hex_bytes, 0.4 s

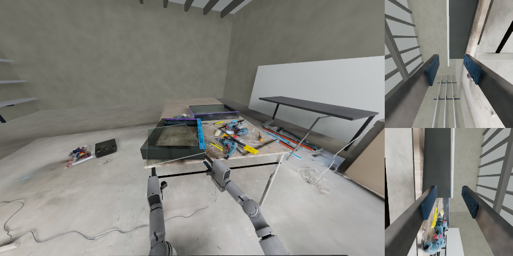R 86 491 528, -48 0 88, -1 -100 0, 45. L -209 487 420, -34 0 94, 0 100 0, 44. Base. Camera 585, 0 44 90, 100 0 0

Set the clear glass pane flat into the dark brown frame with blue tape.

81E8209977FF802813A6B8017BC9997F77FA7EEA71800800800
